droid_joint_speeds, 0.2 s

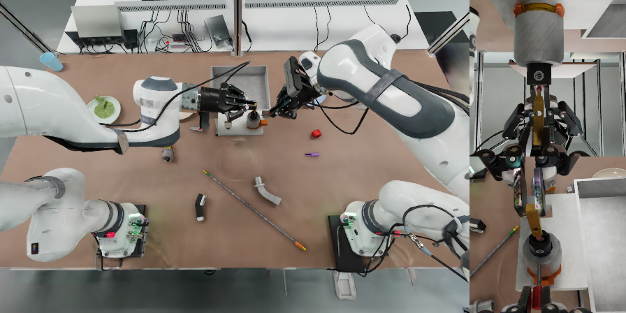R joints -22 -34 54 -136 68 115 -91, 338 -114 335, -4 58 -82, 100 2 -3, 11. L joints -85 -6 33 -132 -116 141 -44, 337 -34 385, 2 -97 -22, 100 2 0, 9. Camera -54 20 937, 35 1 -94, -1 -100 -1

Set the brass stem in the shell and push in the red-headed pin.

[0.00, 0.00, 0.00, 0.00, 0.00, 0.00, 0.00, 1.00, 0.00, 0.03, 0.01, 0.00, -0.02, -0.02, 0.02, 1.00]
